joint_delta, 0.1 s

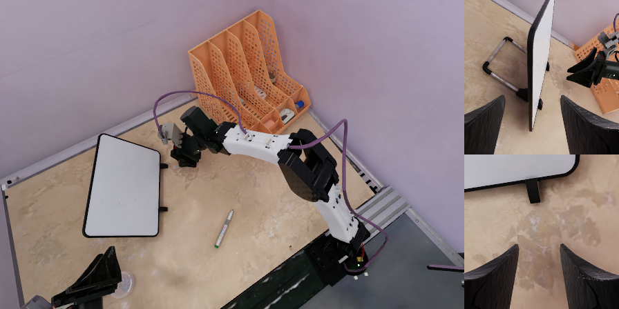R joints 24 132 101 -13 -30 -20, 504 -11 52, 37 70 -60, 85 -52 -8, 44. L joints 9 55 8 47 22 -38, 314 271 157, 97 -22 -3, -16 -77 62, 59. Camera 138 -2 740, 37 -22 -90, -53 -85 -1

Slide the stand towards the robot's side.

R509529533567451482501 L501498504500501500501
